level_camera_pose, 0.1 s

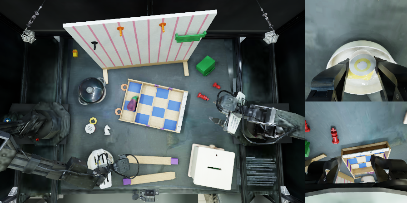R 262 720 40, -55 82 15, -37 -8 -93, 59. L -199 827 -185, -2 100 4, 24 4 -97, 34. Camera 855, 1 99 11, 100 -1 0
R565680260445582515463492407059 L450707204498600504524504403034

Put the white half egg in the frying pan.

R566681260446583515463492407059 L450708204497600505525505403049
